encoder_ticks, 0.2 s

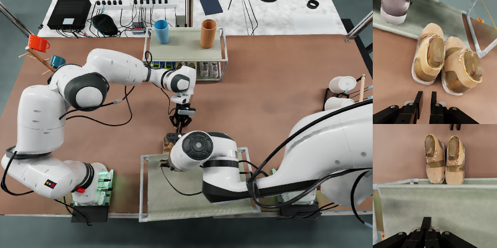R joints 53 6 33 -126 -2 146 85, 31 84 222, -1 26 -97, 6 -96 -26, 0. L joints -27 52 -27 -91 -6 98 118, 245 72 36, -74 18 -65, -6 94 34, 16. Camera -50 18 932, 35 1 -94, -1 -100 -1
2656,2113,2426,618,2021,3711,3015,0,1739,2637,1743,1013,1974,3167,3392,16

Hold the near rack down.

2656,2113,2426,618,2021,3711,3015,0,1738,2633,1741,1010,1976,3169,3389,16
